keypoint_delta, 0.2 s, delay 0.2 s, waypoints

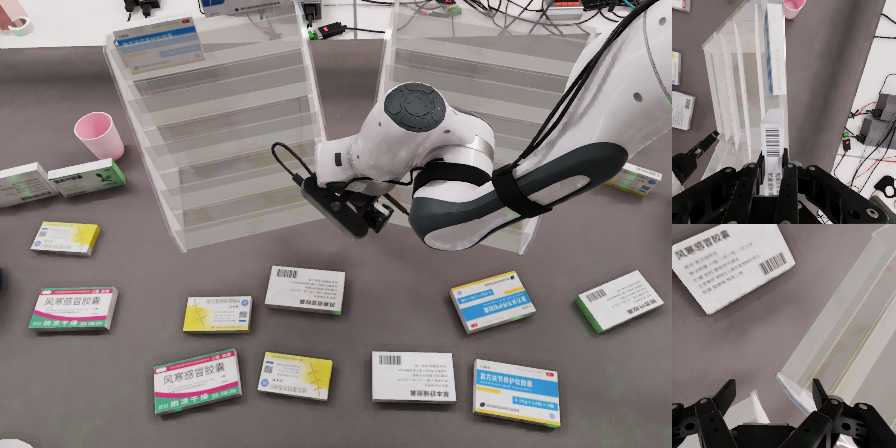R -15 736 474, -27 94 21, -74 -34 58, 88. L -171 390 665, 6 99 14, -22 -12 97, 22. Camera 799, -3 86 52, 100 4 0

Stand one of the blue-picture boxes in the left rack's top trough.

R499501501504502497497499501 L497500499497500496497499505
